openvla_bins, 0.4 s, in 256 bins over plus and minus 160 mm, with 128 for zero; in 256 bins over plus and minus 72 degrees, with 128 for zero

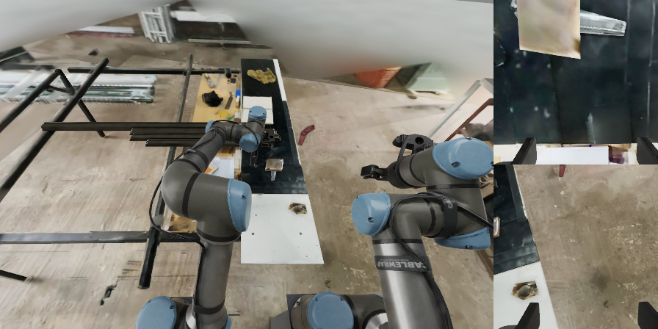R 421 48 676, 13 18 97, 95 24 -18, 88. L 32 -21 1121, -2 62 78, 0 78 -62, 88. Camera 1027, 2 -62 -78

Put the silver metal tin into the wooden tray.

128 128 128 128 128 128 255 202 115 153 128 128 128 255
